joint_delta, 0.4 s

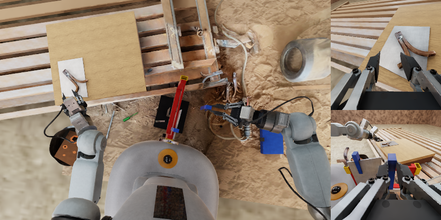R joints -65 30 22 107 45 1 -65, 347 -115 510, 10 97 -21, 99 -10 1, 14. L joints 93 -78 -41 -122 -24 26 -42, 347 488 360, 63 64 -44, 62 -75 -22, 38. Camera 258 37 1233, 8 1 -100, 13 -99 0

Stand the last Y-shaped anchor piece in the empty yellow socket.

R500500500500500500500486 L405501523537418505413501
